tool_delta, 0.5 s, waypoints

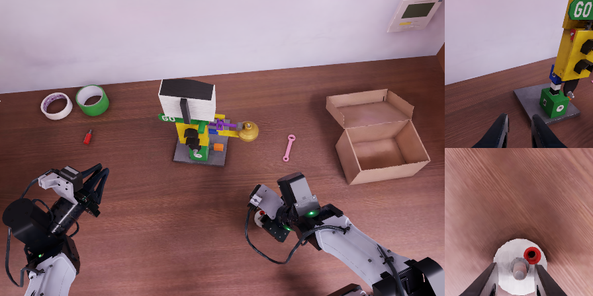R 94 877 259, -43 86 28, 56 1 83, 28. L -290 704 316, 49 8 87, 87 -6 -49, 17. Camera 919, -2 88 47, 100 2 0

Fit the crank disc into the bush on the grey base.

R497502513499498501501 L500500500500500500501
